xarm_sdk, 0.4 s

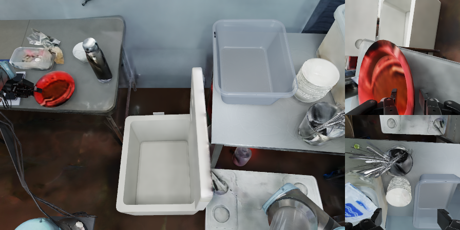R 371 -463 1218, 48 -2 -87, 2 100 -1, 88. L 653 739 715, 12 -72 -68, -11 67 -73, 39. Camera 6 -1 1728, 46 6 -89, 3 -100 -5
right.set_servo_cartesian([371.0, -462.8, 1218.2, -179.3, 29.0, 179.1])
right.set_gripper_position(850)
left.set_servo_cartesian([653.4, 739.1, 714.6, -133.0, 0.2, -170.3])
left.set_gripper_position(381)

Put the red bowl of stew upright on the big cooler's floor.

left.set_servo_cartesian([653.2, 736.3, 712.4, -132.9, 0.0, -170.3])
left.set_gripper_position(345)
